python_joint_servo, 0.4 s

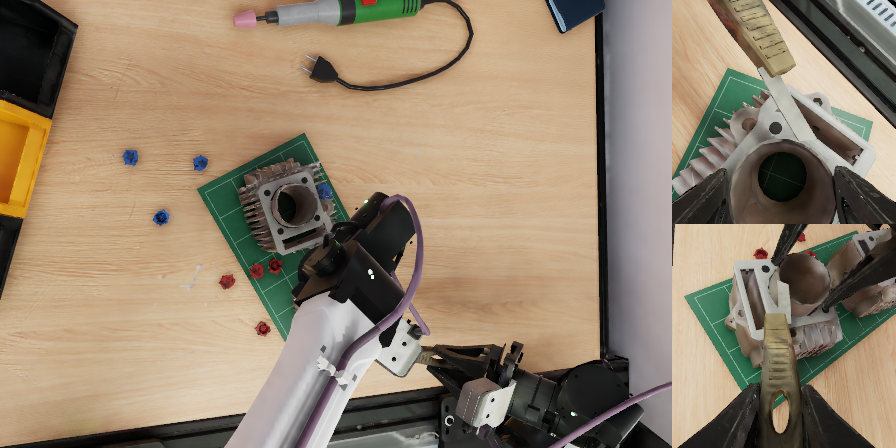R joints 36 33 28 -42 -21 -46, 130 -135 140, 30 66 -69, 94 -11 31, 23. L joints -45 112 83 -60 41 84, 176 -32 107, -45 -45 -77, -75 66 6, 54. Camera 306 207 714, 0 -33 -94, -2 -94 33
right.servo_j([0.627, 0.577, 0.482, -0.737, -0.372, -0.809])
right.gripper.move(0.023)
left.servo_j([-0.784, 1.950, 1.441, -1.048, 0.711, 1.461])
left.gripper.move(0.054)

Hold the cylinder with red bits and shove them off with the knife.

right.servo_j([0.457, 0.528, 0.486, -0.902, -0.536, -0.985])
right.gripper.move(0.012)
left.servo_j([-0.784, 1.961, 1.440, -1.033, 0.737, 1.500])
left.gripper.move(0.043)
